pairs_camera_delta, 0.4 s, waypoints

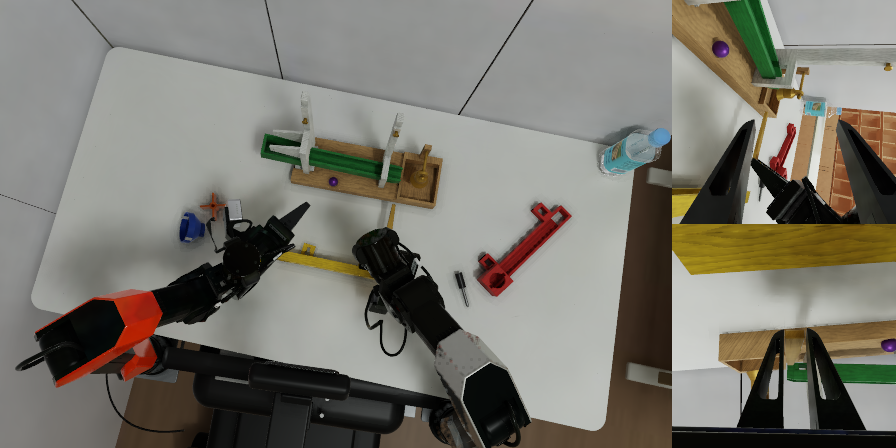R 102 43 995, 1 -35 94, -98 -21 -6, 12. L -63 -18 912, 62 -66 43, 29 -32 -90, 55. Camera 1047, 1 -18 -98

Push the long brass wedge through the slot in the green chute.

R: position x=-13 y=-24 z=+6 rotation rx=+0.5 ry=-0.1 rz=-0.5 grip=-12 | L: position x=+0 y=+0 z=+0 rotation rx=+0.1 ry=-0.1 rz=+0.0 grip=+1
